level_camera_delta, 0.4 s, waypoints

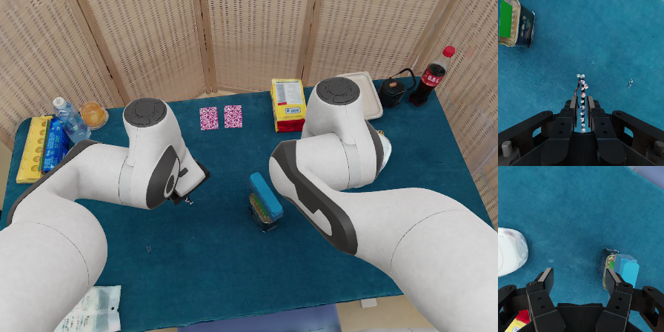R 146 823 398, 2 100 1, -80 2 -59, 62. L -167 846 377, 1 100 2, -72 2 -69, 11. Camera 1072, 0 89 46, 100 1 0

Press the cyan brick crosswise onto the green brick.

R581473480500485502500 L588495511498510501489
